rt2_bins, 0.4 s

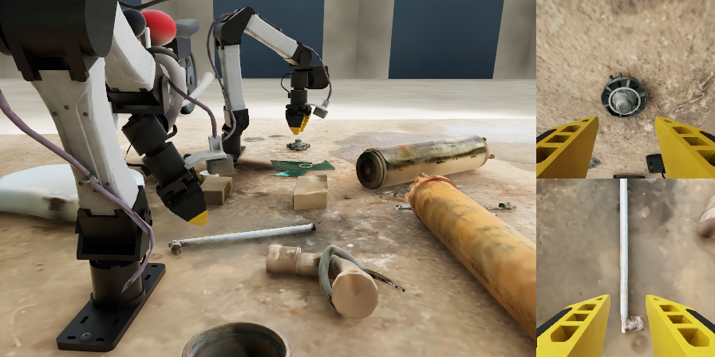R 65 -240 56, 46 16 -88, 36 -93 2, 36. L 214 541 69, 2 -1 -100, -21 -98 1, 60. Camera 251 -934 330, -9 95 -28, 100 10 0

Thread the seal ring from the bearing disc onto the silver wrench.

0 128 128 128 128 128 128 158 128 128 128 128 128 128 93
